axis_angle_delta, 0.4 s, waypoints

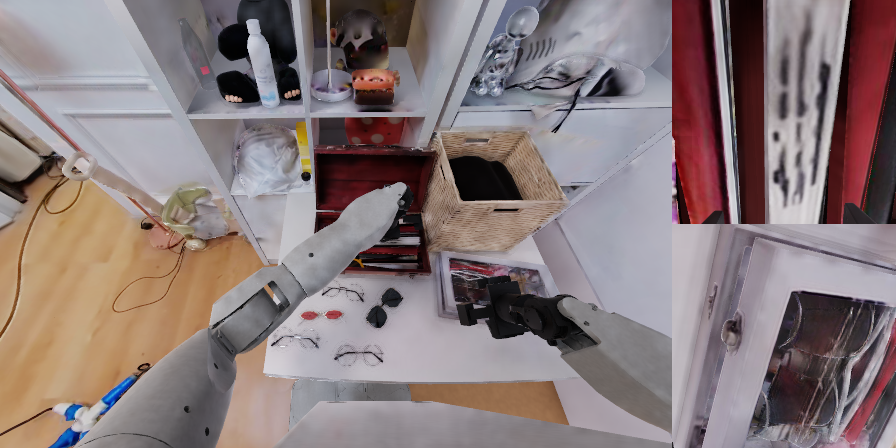R 325 -302 177, 34 -2 -94, 93 14 33, 80. L 570 -89 91, 7 0 -100, -100 2 -7, 41. Base. Head 0 58. Camera 160 60 804, 53 0 -85, 0 -100 0

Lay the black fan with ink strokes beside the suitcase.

right position: 0.0 0.0 0.0; rotation: 0.60 0.78 -0.20 0.1; gripper: 7.9
left position: 0.4 0.2 -0.6; rotation: -0.14 -0.70 0.70 0.4; gripper: 4.1
base: 0.0 0.0 0.0
